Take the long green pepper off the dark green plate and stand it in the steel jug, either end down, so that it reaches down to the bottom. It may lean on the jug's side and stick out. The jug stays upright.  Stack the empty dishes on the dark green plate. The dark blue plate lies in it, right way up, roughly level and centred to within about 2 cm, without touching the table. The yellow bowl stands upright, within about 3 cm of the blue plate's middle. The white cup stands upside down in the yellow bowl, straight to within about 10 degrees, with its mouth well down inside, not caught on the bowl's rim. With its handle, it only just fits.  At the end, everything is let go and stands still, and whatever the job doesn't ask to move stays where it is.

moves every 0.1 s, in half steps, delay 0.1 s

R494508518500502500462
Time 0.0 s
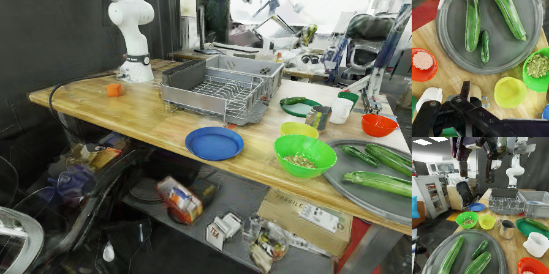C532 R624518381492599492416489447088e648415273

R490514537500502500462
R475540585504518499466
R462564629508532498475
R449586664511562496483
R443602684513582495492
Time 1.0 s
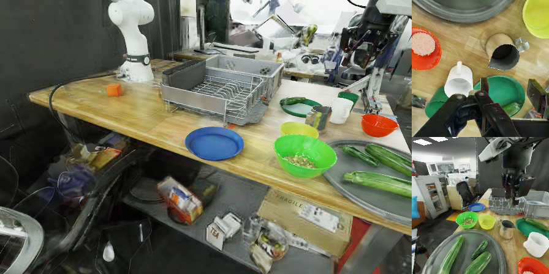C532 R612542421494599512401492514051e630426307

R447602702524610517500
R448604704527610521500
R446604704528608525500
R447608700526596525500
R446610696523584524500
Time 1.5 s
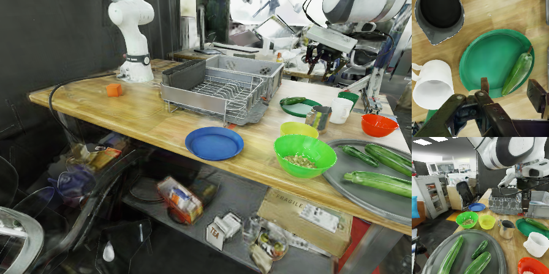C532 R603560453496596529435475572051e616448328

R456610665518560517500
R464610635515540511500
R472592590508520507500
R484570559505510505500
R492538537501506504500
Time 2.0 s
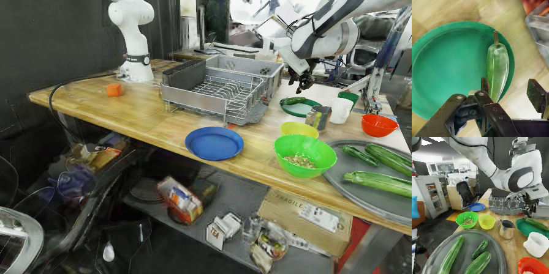C532 R596580475500592539463464586051e610476341

R493512526
R494496518
R494492511
R497496507
R499500504
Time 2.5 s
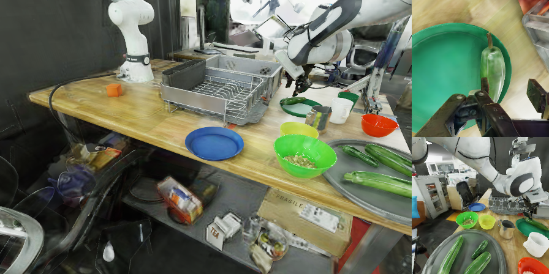C532 R595583479500592540465462586051e611484343

hold
R500504502
hold
hold
hold
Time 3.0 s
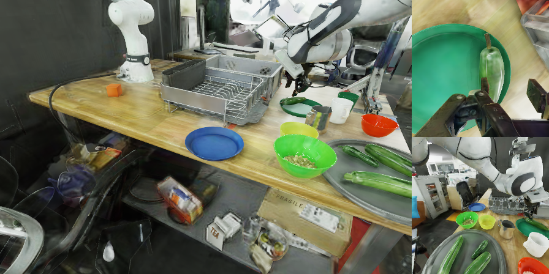C532 R595583479499592539466463586051e612485343

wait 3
R500504500
R498510502
R499528504
R497544507
R498556509
R498562511502502502500
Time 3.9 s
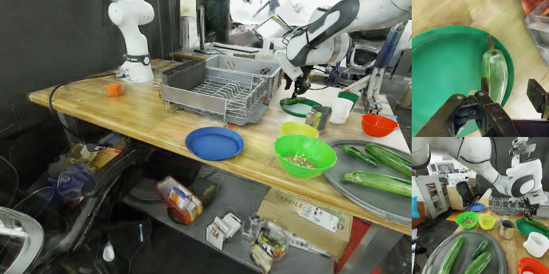C532 R595586479499592538466464587051e612488344

R496554511
R497546513
R495530513
R495518513
R497508513
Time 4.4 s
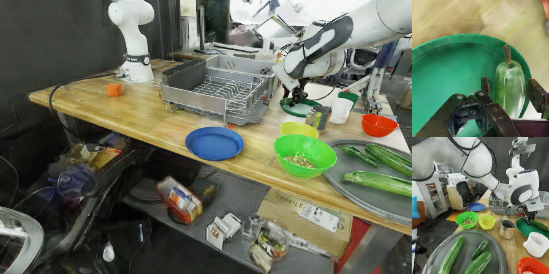C532 R596596480500592538467464587051e613496345

R496502511
R498498509
R497498507
R497500505
R497502503
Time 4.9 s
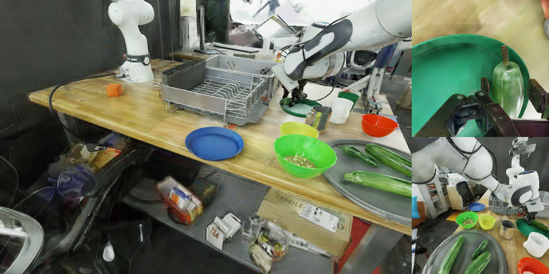C532 R595596481500592539467463587051e614498345

hold
hold
hold
hold
R500498502500500500460
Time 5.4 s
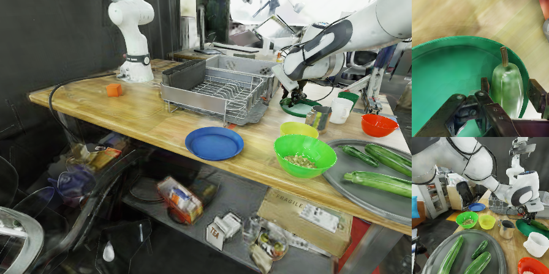C532 R595596481499592539467463587051e614499345

R500500502502500500460
R500500502502500500460
R502504498500500498463
R502504498500500498465
R502504498500500498465
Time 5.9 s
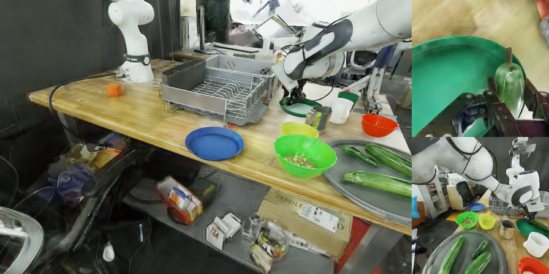C532 R595596481499592540467462587035e614499345

R502504498500500498465
R502504498
R502504498
R502504498
R502504498
R502502498
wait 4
R502492498
R502482498
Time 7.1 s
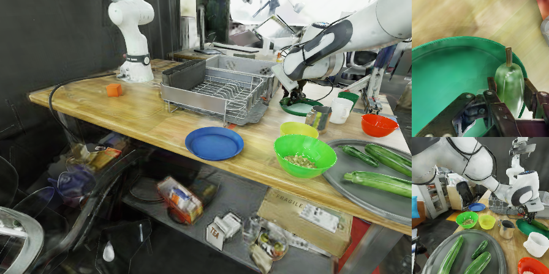C532 R595596481499592540467462587035e614498345

R501450494498500502490
R502418491499500506490
R500380471496506528490
R497348449491510551490
R492350414485512573490
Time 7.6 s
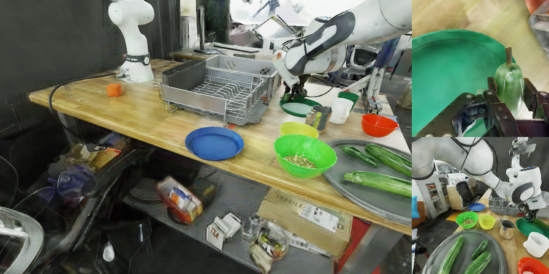C532 R595590482496591540471460587035e615492345

R489358384481510584490
R487374362480508586490
R482384348480508586490
R479388345477506585490
R478388343475506583490
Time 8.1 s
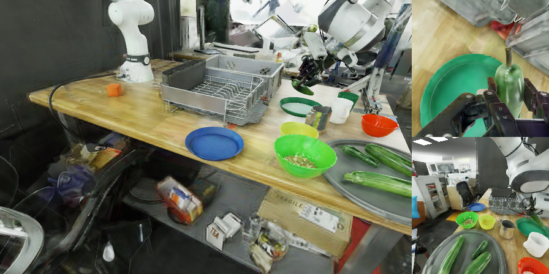C532 R596572468455583534503464593035e630465342

R481384347475504583490
R484380352475504583490
R487376353475502581490
R489374355476502579490
R493406375484502561490
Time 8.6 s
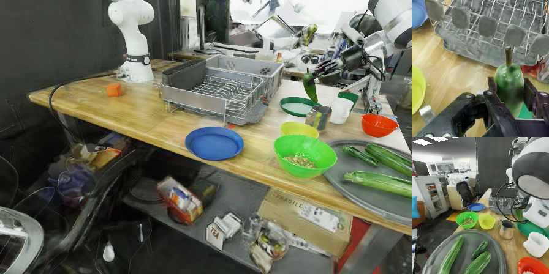C532 R594558444420556523521491597035e647450335

R500438396493502542490
R499464431501500522490
R495474458505500513490
R491468479508500509490
R490460492508500509490
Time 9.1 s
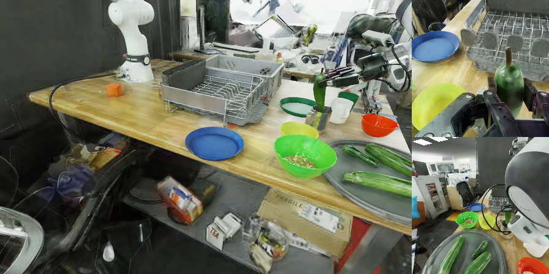C532 R595556429411541519523504597035e655445331

R493456497510500508490
R496454501510502508490
R496454501510502506490
R496454501510502506490
R497460497507500505490
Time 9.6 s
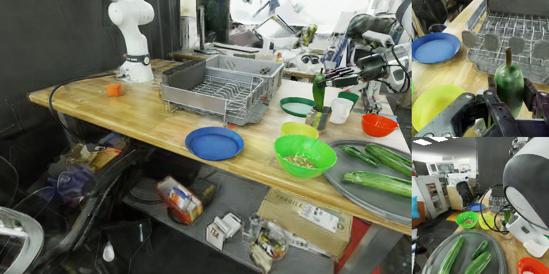C532 R595555429410539520523503597035e654445331

R499470496
R501484496
R501496496
R500504498
R498506500
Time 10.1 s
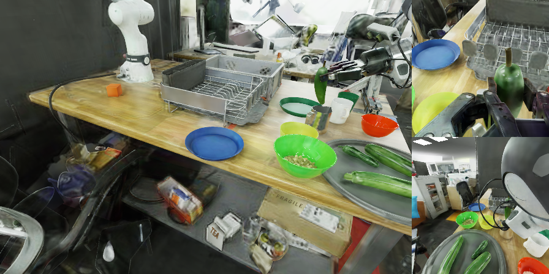C532 R595550428410537521523500597035e655442329

R498506502
R499504504
R499504506
R499504506
R499504506
R499504506
R499504506
R501512504
R502520502
R508540500
